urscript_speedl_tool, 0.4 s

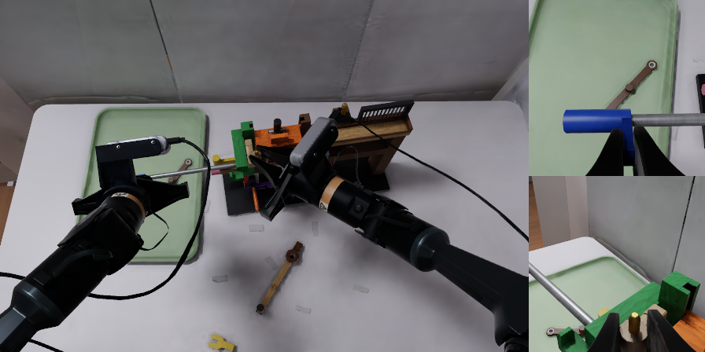R -8 615 314, -79 22 57, 58 -5 81, 14. L -200 627 270, -11 76 64, 99 0 16, 6. Camera 864, 0 91 41, 100 0 0

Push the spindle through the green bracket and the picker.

speedl(in_tool([-0.011, -0.002, 0.002, 0.00, 0.00, 0.00]), a=5) # right
rq_move(255) # right
speedl(in_tool([0.000, 0.000, 0.000, 0.00, 0.00, 0.00]), a=5) # left
rq_move(255) # left
